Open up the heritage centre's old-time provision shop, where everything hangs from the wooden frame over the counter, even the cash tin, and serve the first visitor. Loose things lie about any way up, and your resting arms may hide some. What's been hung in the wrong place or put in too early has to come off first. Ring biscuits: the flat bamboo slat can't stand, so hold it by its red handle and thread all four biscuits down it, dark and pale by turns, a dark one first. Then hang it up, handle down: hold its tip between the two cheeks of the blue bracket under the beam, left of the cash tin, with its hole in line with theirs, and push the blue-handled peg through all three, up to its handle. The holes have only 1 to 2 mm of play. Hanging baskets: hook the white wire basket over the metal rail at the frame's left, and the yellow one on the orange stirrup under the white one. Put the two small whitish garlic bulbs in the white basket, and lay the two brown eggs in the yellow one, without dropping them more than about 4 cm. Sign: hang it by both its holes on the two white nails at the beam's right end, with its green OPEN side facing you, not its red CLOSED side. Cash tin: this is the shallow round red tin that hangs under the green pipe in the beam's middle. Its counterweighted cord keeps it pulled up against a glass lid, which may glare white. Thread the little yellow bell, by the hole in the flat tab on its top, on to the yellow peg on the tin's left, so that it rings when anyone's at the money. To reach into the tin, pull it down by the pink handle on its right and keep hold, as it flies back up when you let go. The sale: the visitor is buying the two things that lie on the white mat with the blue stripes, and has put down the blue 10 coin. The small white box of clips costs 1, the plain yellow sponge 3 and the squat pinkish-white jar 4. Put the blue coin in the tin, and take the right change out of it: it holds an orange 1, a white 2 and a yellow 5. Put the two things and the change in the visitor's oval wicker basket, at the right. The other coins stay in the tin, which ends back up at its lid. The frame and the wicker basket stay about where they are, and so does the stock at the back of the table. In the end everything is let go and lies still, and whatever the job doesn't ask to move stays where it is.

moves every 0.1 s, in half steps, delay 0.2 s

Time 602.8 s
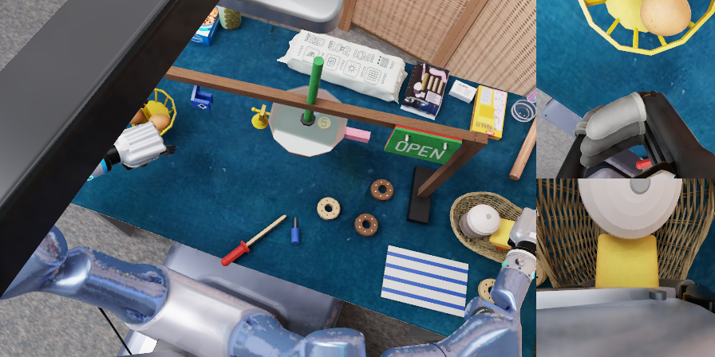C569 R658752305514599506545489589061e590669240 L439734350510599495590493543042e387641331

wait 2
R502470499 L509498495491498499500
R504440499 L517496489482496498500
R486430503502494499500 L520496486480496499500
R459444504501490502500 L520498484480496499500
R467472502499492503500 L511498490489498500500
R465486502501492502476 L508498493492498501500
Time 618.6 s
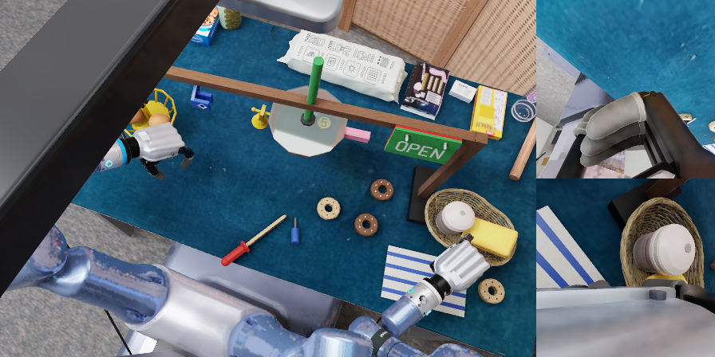C569 R614750296513585551569455557036e581688229 L450733342517589457584509553043e397629333

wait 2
R503510508
R504522516
R500518513
R502514510
R504516511
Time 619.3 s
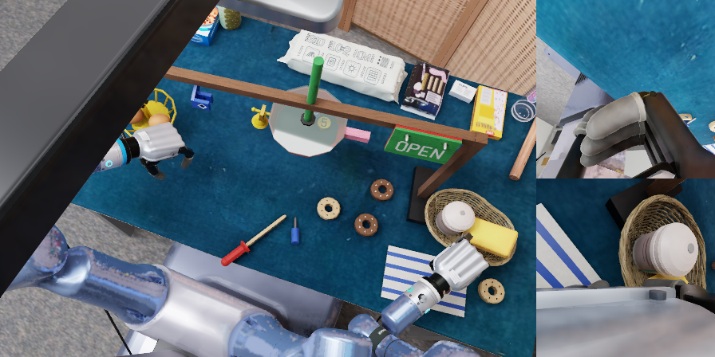C569 R614752297514585551569455556036e580690230 L450733342517589457584509553043e397629333

R500518513
R499510509
R501510508
R502512510
R502514510
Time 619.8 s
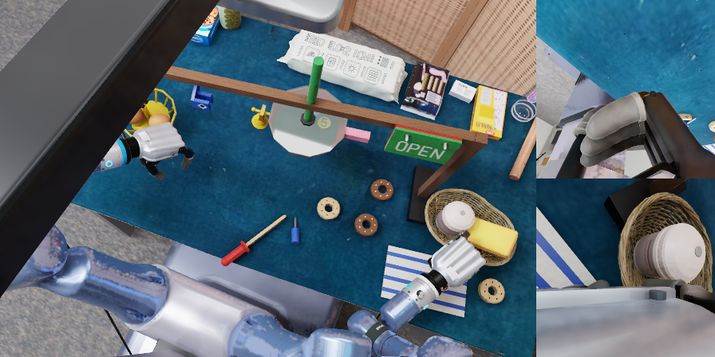C569 R615755299514585551569455556036e578693232 L450733342517589457584509553043e397629333

R502512510
R500510506
R498506505500502500467
R499502503500502500467
hold
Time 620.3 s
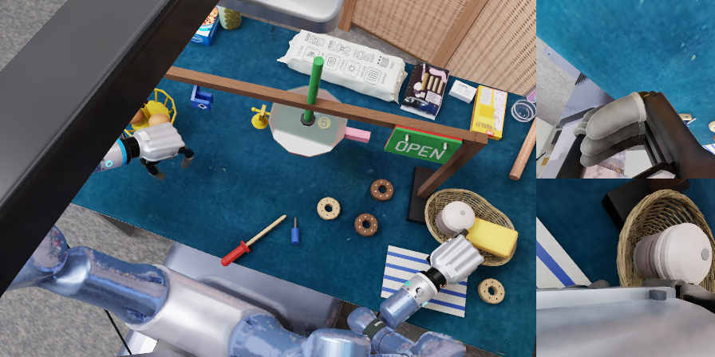C569 R615758301514585551569455556036e577694234 L450733342517589457584509553043e397629333

hold
hold
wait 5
R506500500
R513500500
R510500498
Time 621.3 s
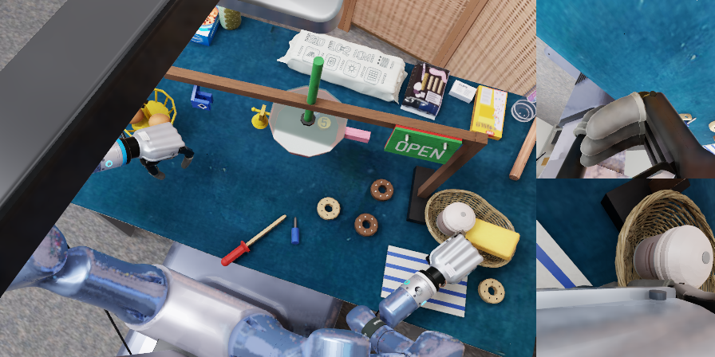C569 R615758301514585551570455556003e576695234 L450733342517589457584509553043e397629333

R512500498
R514500497
R512500498
R512500498
R516500496
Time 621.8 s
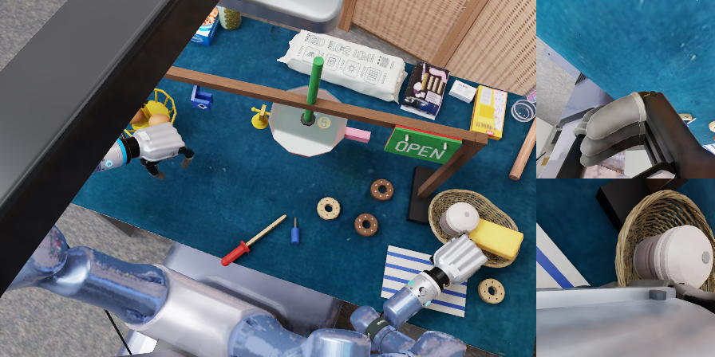C569 R618758301514585551570455556003e577694234 L450733342517589457584509553043e397629333

R513500495
R513500495
R516500496
R512500498
R506500498
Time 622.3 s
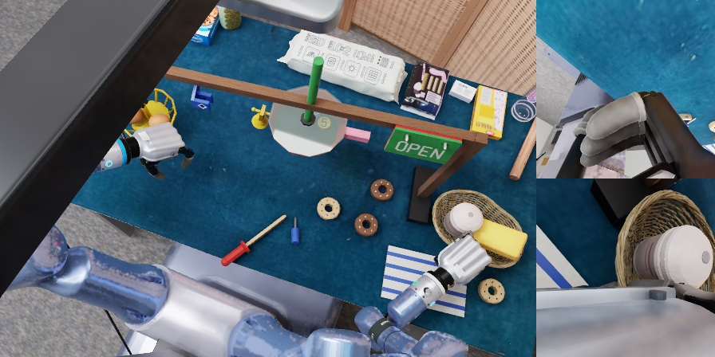C569 R620758301514585551570455556003e577694234 L450733342517589457584509553043e397629333

R504500499
R504500499
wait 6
R508500497
R511500496
R511500496
R509500497
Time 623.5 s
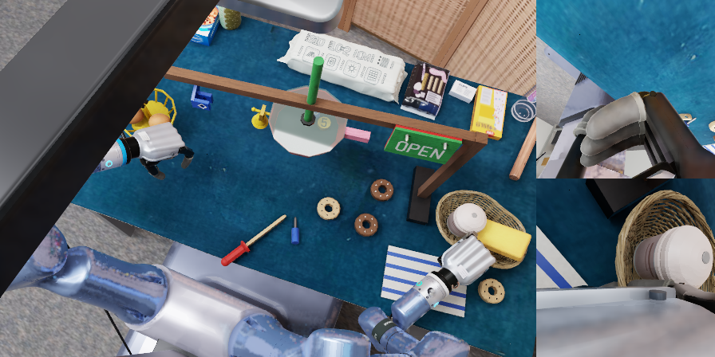C569 R622758300514585551570455556003e578693234 L450733342517589457584509553043e397629333

R511500494
R511500494
R511500496
R511500496
R509500497
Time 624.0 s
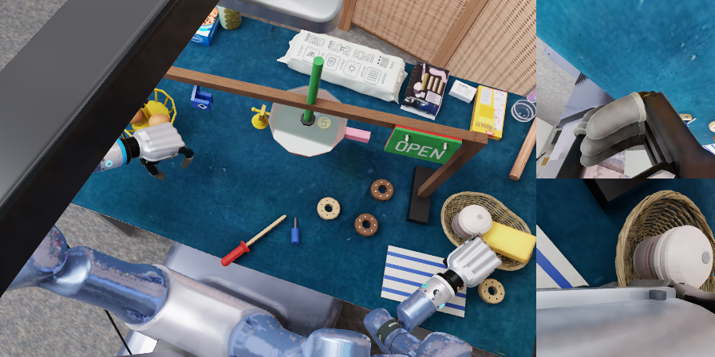C569 R625758299514585551570455556003e578693234 L450733342517589457584509553043e397629333

R511500496
R513500495
R509500495
R509500495
R511500496
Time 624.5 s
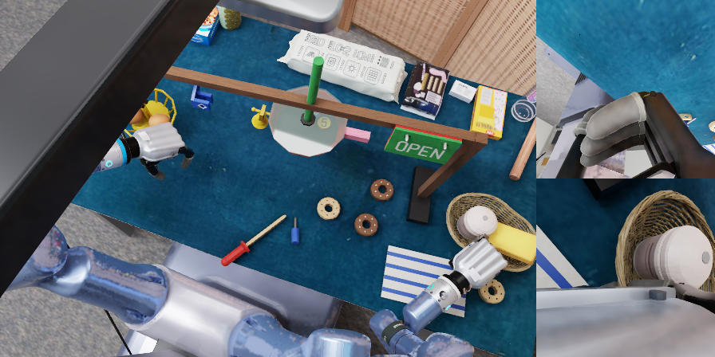C569 R628758299514585551570455556003e579692233 L450733342517589457584509553043e397629333

R511500496
R511500496
R511500496
R509500495
R503500497
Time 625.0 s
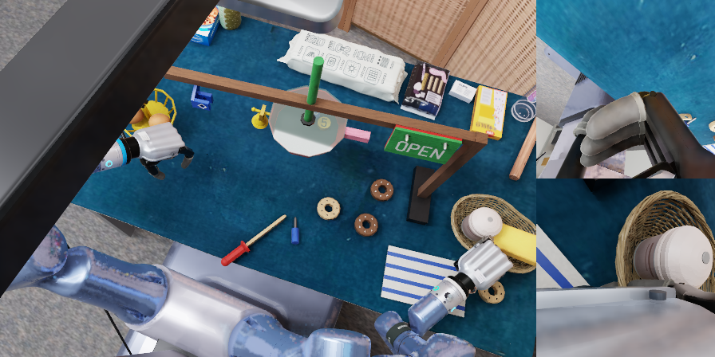C569 R631758298514585551570455556003e579691233 L450733342517589457584509553043e397629333

hold
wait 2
R500500500500500500534 L503500497496498499500
R500500500500500500534 L509498495493498498500
R497474486500500500518 L511498494491498499500
R492448473500500500505 L511498494491498499500
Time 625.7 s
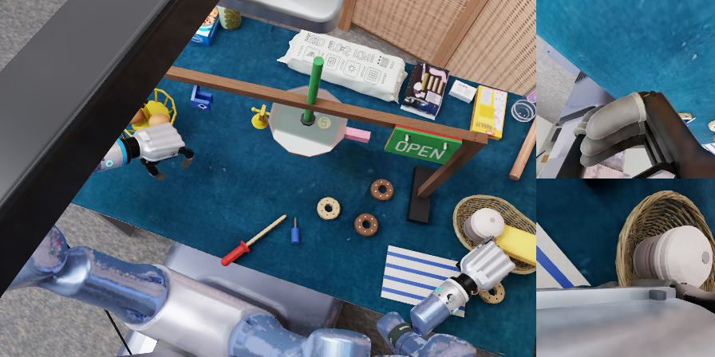C569 R632758297514585551570455556017e580690232 L451733341518588456584510553043e398628333

R484438468 L511498494492498501500
R474444469 L511498494491498499500
R457456475501496502500 L511498494491500499500
R443464478 L509498495494500500500
R459482487 L506498498
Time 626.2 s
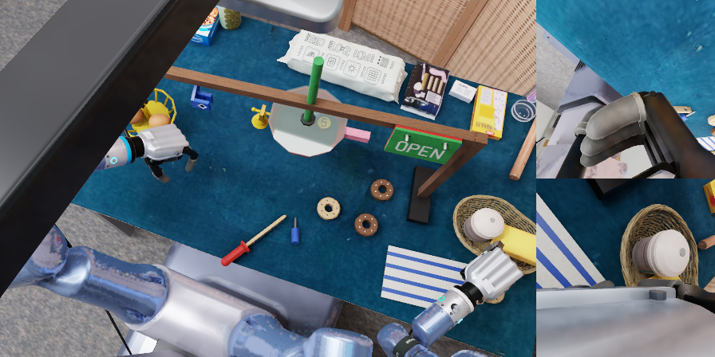C569 R628746291514585551569455556026e585681227 L453732339520583449583514554043e400626333

R456490503496488499500 L505500496496498499500
R440490511491478499500 L507500495493498498500
R428488518492474501500 L509498495493498498500
R430490517494474500515 L508498497496500499500
R430492519494472500515 L508498497494500500500
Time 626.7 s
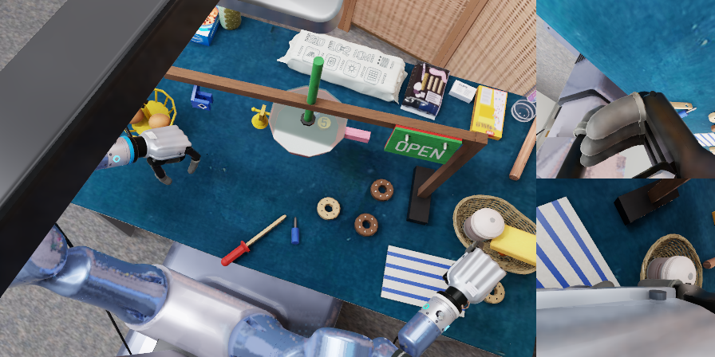C569 R614741290509587549563457565026e587677224 L455732338521581445582516555043e401625332

R434492518491474499509 L506498498494500500500
R432494518491474499505 L506500498496500499500
R428496520492472501500e505486502 L508500497496498499500
R436498517492476501500e505486502 L508500497496498499500
R436500517492476503500 L508498493494500500500
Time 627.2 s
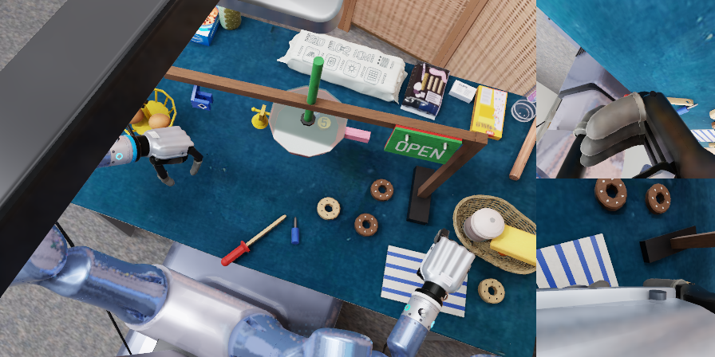C569 R599739294500590544547461579037e588673226 L456732337522578441582518555043e402624332

R430502519490472502500 L508500493493500498500
R437502519492474501500 L507498495496500499500
R437502519492476503500 L508500497494498500500
R432504518490474502500 L509500495493498498500
R434504518492474501500 L508500497496500499500
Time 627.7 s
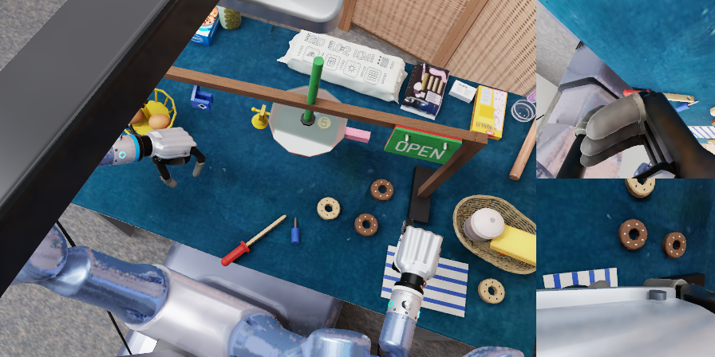C569 R582739298490593536528468591038e590669229 L458732336523575437581521555043e403624332

R433506516492474501500 L507500495494500500500
R430506517490474502500 L507500495494500500500
R430506517492474503500 L505500496496500499500
R431508516492474501500 L507498495496498499500
R429510515490474502500 L507498495494498500500
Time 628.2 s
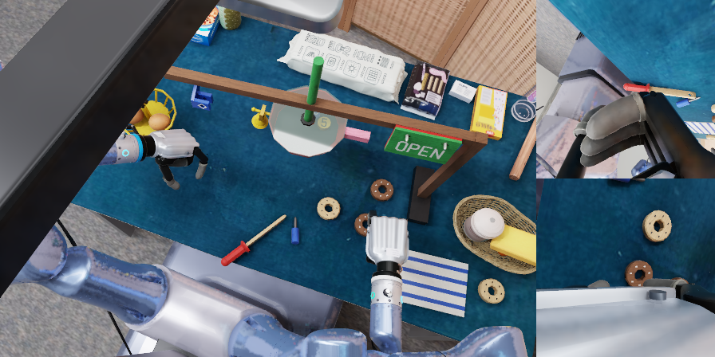C569 R564740303482595524505476597038e591666237 L460731335525570433580524555043e405623332

R425508517491474503500 L509498495493500498500
R426512514490476502500 L508500497496500499500
R426514514490476502500 L506500498496500499500
R424512515491474503500 L507500495494498500500
R455506510496484501500 L506500498
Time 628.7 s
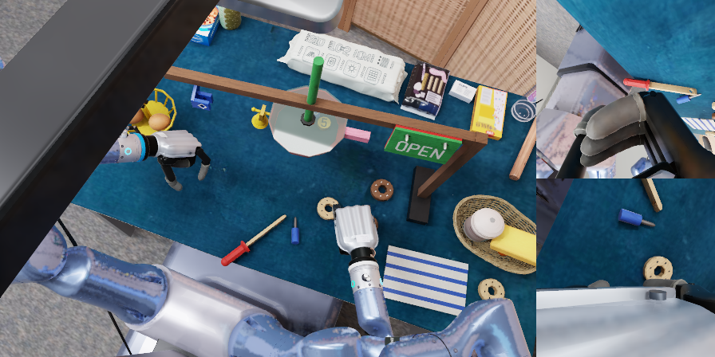C569 R547743307477597512483484597038e590665247 L461731334527566430579526555043e405622332

R452510509496484501500 L507500495496500499500
R438516512492478501500 L506500494495500498500
R426518514490474502500 L507500495496500499500
R430522513491474499500 L507500495494498500500
R430524513491474499500 L507500495494500500500
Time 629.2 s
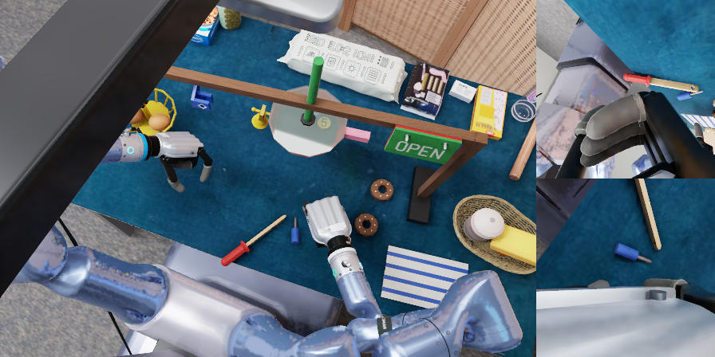C569 R534746310475597502467489594038e588664255 L463731333528563428579528554043e406622332

R436522511492476501500 L506500498496500499500
R458514507494486502500 L506500498
R468514505496488499500 L505500496497500499500
R466514506496488499500 L505500496496500499500
R465512504496488501500 L503502497
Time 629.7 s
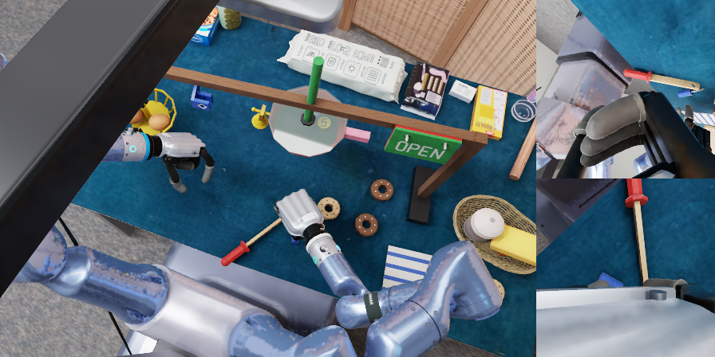C569 R518751313476597490449496586038e582664267 L464731332529560425578530554043e407622333

R472510504496490501500 L503502497
R478508504496492501500 L503500497497500499500
R480506503496494501500 L503500497
R484506502497494499500
R481506501498494501500 L501502497
